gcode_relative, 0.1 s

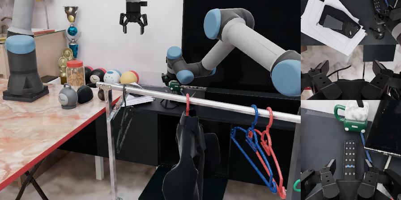R 621 65 660, 64 13 -76, 21 -98 0, 57. L 466 252 964, 0 1 -100, -9 -100 -1, 85. Camera -1286 -336 1213, 91 26 -32, 27 -96 0

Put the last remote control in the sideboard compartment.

T1 G91 G1 X1.3 Y0.4 Z-3.3
T2 G91 G1 X0.0 Y0.0 Z0.0 A0.0 B0.0 C0.0 S85.0
